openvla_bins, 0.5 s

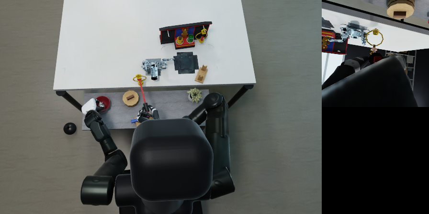R -73 -1 1087, -21 -68 70, -95 32 3, 21, tips -32 64 206, -23 102 200, -28 70 135, -50 80 129, -71 91 124. L -351 -22 1278, 25 -24 94, -84 -53 8, 13, tips 14 67 213, 7 103 208, 19 64 148, 41 72 143, 64 83 142. Camera 1188, 0 -30 -95

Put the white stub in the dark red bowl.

128 128 128 128 128 128 0 128 128 128 128 128 128 128 128 128 128 128 128 128 128 128 127 132 138 128 128 128 0 128 128 128 128 128 128 128 128 128 128 128 128 128 128 128
